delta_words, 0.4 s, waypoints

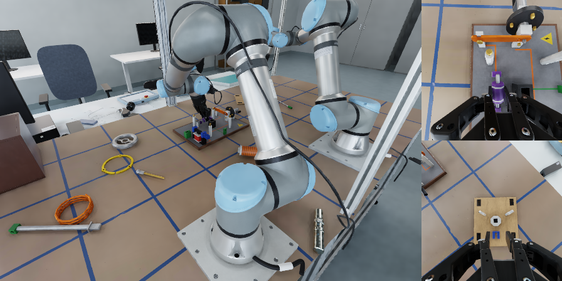R 310 418 1459, -26 97 -1, -3 0 100, 35. L -36 532 1065, 24 95 20, 65 0 -76, 24. Camera 579, -1 54 84, 100 1 0

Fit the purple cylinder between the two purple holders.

R right 0 tipaway 0 close 1 L left 3 down 3 near 2 tipnear 4 tipleft 4 close 24
